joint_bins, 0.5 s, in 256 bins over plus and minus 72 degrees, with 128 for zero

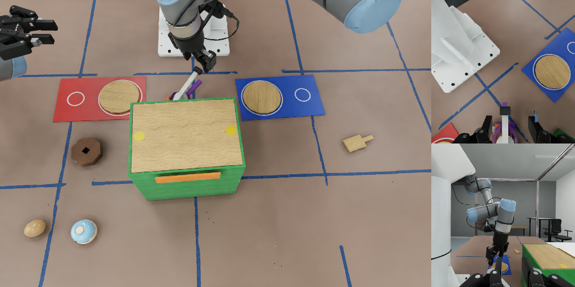R joints 47 -83 87 50 121 34, 350 -310 342, 1 100 0, 100 -1 1, 36. L joints -23 -146 -97 -58 -113 151, 298 13 174, -19 16 -97, 66 75 0, 65. Camera 844 2 810, -41 7 -91, 6 100 4

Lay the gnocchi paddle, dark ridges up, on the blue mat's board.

128 128 128 128 128 128 105 114 159 107 117 124 153 187
